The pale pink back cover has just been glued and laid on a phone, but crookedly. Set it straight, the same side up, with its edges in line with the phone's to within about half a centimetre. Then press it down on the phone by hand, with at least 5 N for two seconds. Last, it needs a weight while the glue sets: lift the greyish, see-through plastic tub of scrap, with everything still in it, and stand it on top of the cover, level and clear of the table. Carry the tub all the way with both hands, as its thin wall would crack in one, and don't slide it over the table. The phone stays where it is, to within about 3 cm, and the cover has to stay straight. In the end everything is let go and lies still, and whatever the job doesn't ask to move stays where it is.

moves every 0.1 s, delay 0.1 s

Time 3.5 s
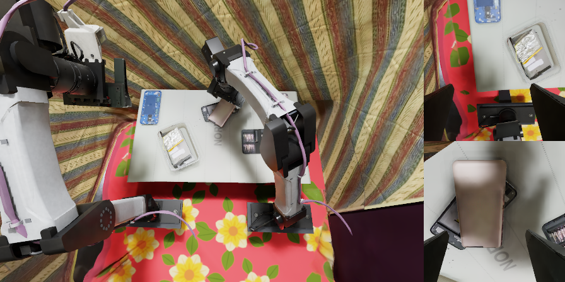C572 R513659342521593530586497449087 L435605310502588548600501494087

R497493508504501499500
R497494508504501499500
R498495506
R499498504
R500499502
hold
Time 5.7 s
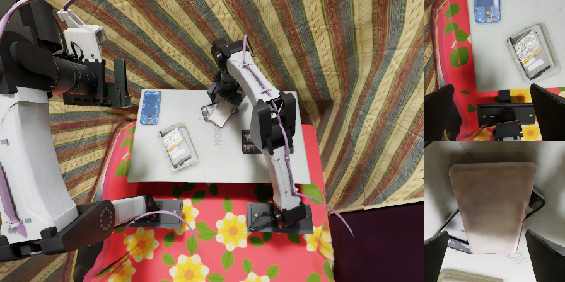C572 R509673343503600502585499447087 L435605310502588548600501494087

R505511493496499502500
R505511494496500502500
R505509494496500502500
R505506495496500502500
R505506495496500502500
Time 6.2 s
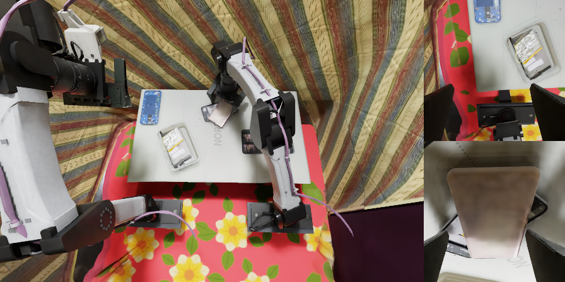C572 R509675343502600502585499447087 L435605310502588548600501494087

R505506495497500502500
R505506495497500502500
R504504496497500502500
R502499499
hold
hold
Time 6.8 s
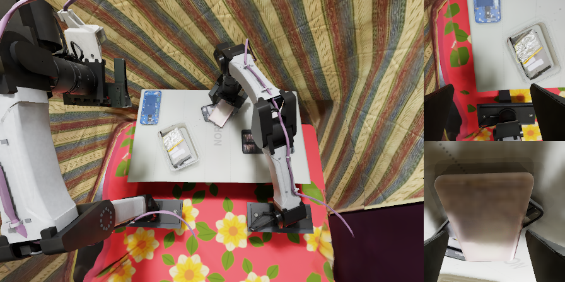C572 R510677342501600499585499447087 L435605310502588548600501494087

hold
hold
hold
R501499499500500500478
R502499499500500500478
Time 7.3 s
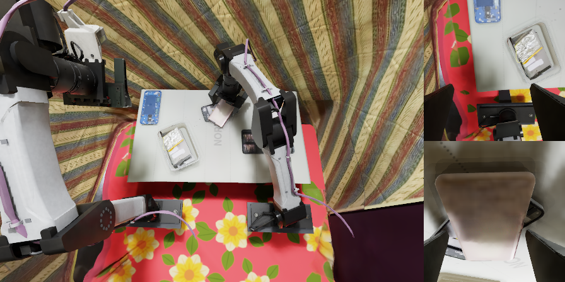C572 R510677342500600498585499447083 L435605310502588548600501494087

R502499499500500500488
R501499499500500500494
R501493499500500500494
R501488499500500500494
R500485501501504500504
R498483504503508500500
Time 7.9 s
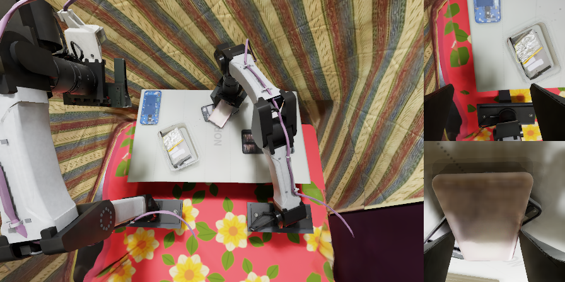C572 R511677341501600496585497448072 L435605310502588548600501494087

R496484507504515501500
R495484508505521501500
R494484507505524501500
R494484504504526500500
R494484505504527501500
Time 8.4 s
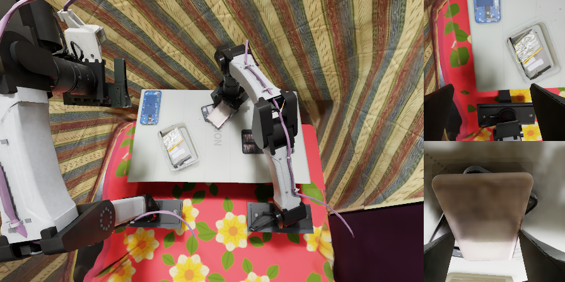C572 R510677340502600494575495434072 L435605310502588548600501494087

R493485506505528501500
R493485506505528501500
R493484505505528501500
R493487505504527500500
R492490505504527500500
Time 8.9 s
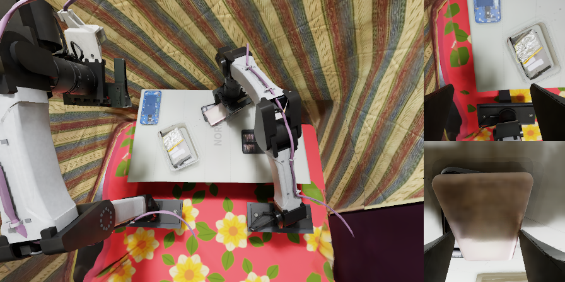C572 R509677339501600494551494414072 L435605310502588548600501494087

R493491506505521501500
R495490505504514500500
R496490503503508500500
R496490503503505500500
R497490503503503500500
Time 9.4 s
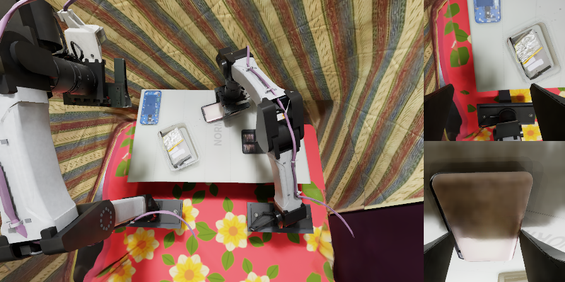C572 R508677340500600496533496406072 L435605310502588548600501494087

R497490502503502500500
R497490502503501500500
R497491502503500500500
R498494501
R499497500
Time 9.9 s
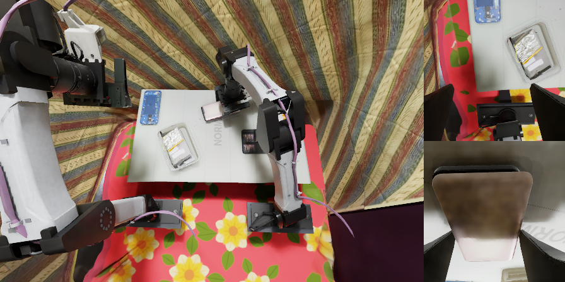C572 R508675341500600497531498405072 L435605310502588548600501494087

hold
hold
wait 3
R499502501
R498504502
R498505501
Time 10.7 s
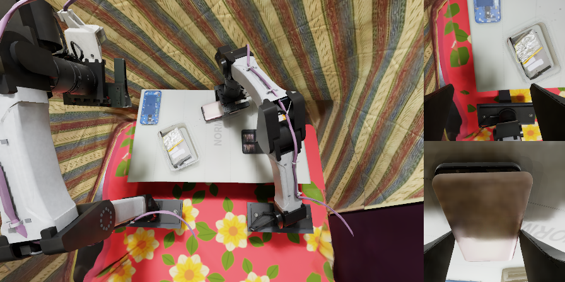C572 R507674341500600498531498405072 L435605310502588548600501494087

R499507501
R500508500
R500508499
R500508499
R500507499
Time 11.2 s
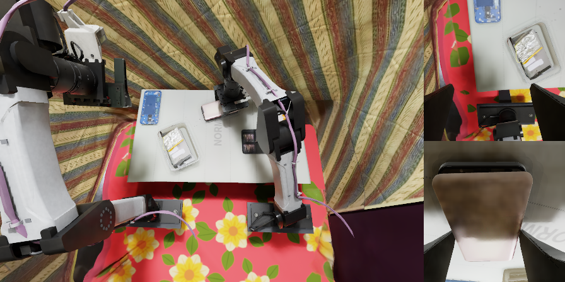C572 R507675342500600500531500405072 L435605310502588548600501494087

R501507498
R501507498
R500506498
R500505499
R500505500
R500505500
R500505500
R500505499
R500505500
R500505500
R500504500
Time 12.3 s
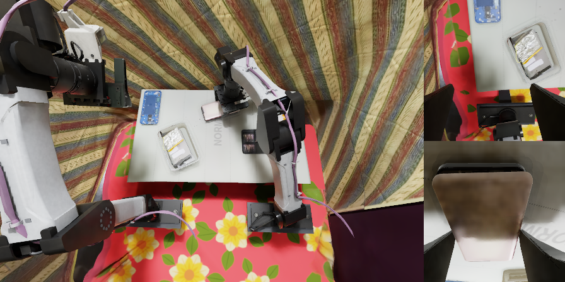C572 R507675342500600499531499405072 L435605310502588548600501494087

R500503500
hold
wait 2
R499499502
R499499503
R499499503
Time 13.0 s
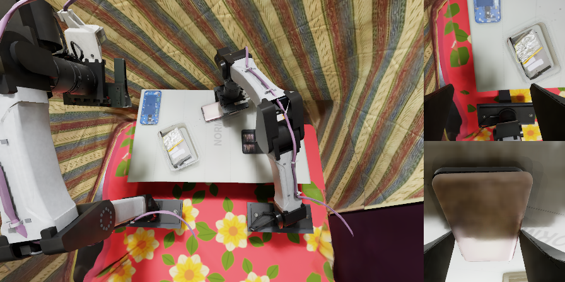C572 R507677341500600498531498405072 L435605310502588548600501494087

R499498503
R499498503
R499498502
R499498502
R500498502
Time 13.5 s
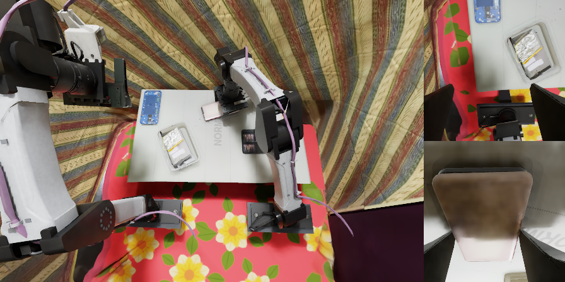C572 R507677342500600499531498405072 L435605310502588548600501494087

R500498501
hold
hold
hold
R500499500500500500516
R500499500500500500516
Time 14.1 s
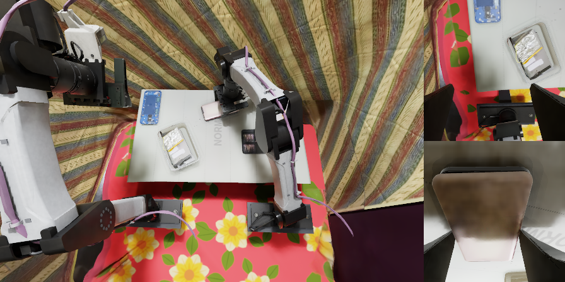C572 R507677342500600499531499405074 L435605310502588548600501494087

R500499501500500500511
hold
hold
hold
R500500499
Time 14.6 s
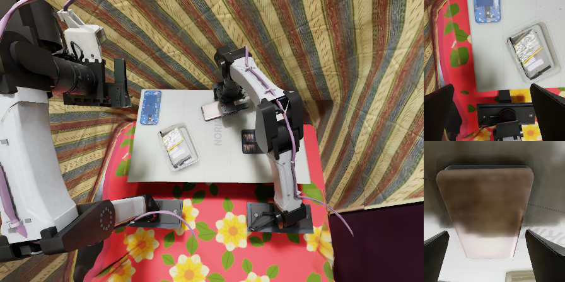C572 R506676343500600500531500405087 L435605310502588548600501494087

R500498499
R500495500
R500494500
R500493501
R500492500
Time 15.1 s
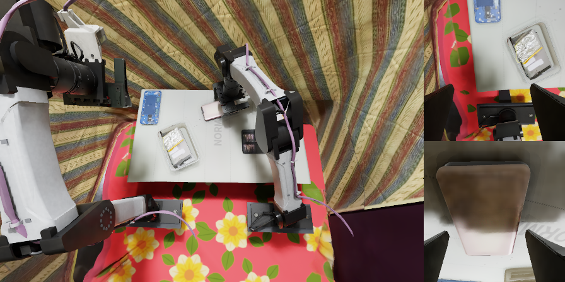C572 R507674342500600499531499405087 L435605310502588548600501494087

R500494501
R500497500
hold
hold
hold
R500499500500500500460
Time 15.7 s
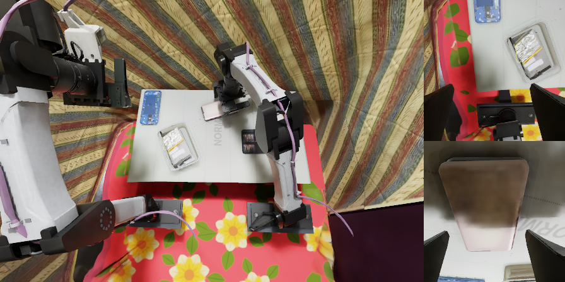C572 R507673342500600499531499405087 L435605310502588548600501494087

R500499500500500500460
R500501500500500500460
R500502500501500500472
R500504500500500500480
R501505498500500500494
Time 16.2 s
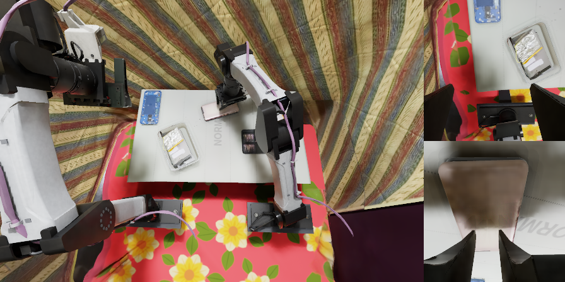C572 R507673342500600499531499405023 L435605310502588548600501494087

R501507498
R501508497
R502506495
R502505496
R502505496
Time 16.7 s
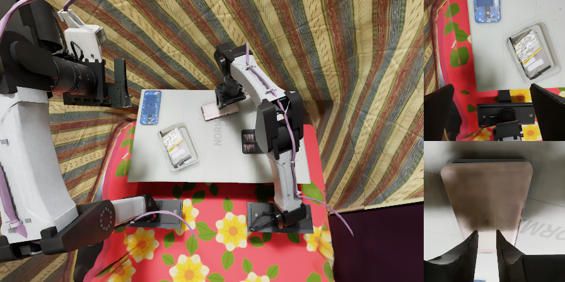C572 R506674343500600500531500405020 L435605310502588548600501494087

R502505496
R502505496
R502502497
hold
hold
hold
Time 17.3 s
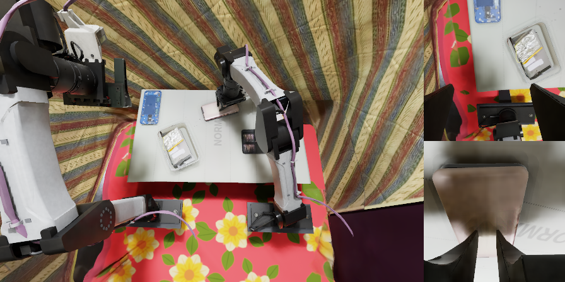C572 R507675342500600498531498405020 L435605310502588548600501494087

hold
R500498500
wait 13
R500501500
R500503500
R500505500
R500507500
R500508500
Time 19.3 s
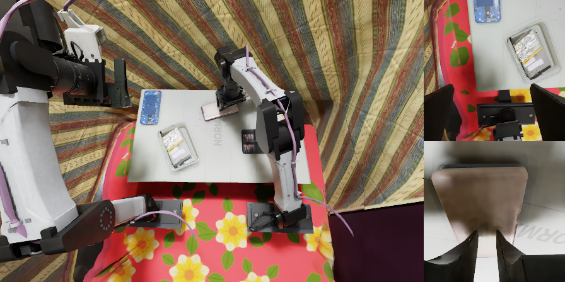C572 R507675342500600499531499405020 L435605310502588548600501494087

R500510500
R500510500
R500509500
R500509500
R500509500
R500509500
R500509500
R500509500
R500509499
R501509499
R501509499
R501509499
R500509499
R501509499
